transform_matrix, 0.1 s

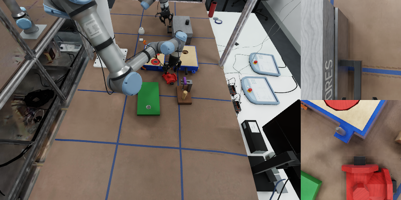R 527 -235 88, -11 -6 -99, 87 48 -13, 82. L 503 420 116, 24 0 -97, -97 -2 -24, 42. Camera 421 -1147 986, -3 58 -82, 100 6 1
right matrix: -0.485 0.867 -0.111 0.527 0.874 0.481 -0.061 -0.235 0.001 -0.126 -0.992 0.088; gripper: 0.082
left matrix: 0.024 -0.971 0.238 0.503 -1.000 -0.024 0.003 0.420 0.003 -0.238 -0.971 0.116; gripper: 0.042

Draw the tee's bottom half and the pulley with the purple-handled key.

right matrix: -0.485 0.868 -0.102 0.528 0.874 0.482 -0.060 -0.234 -0.003 -0.118 -0.993 0.115; gripper: 0.088
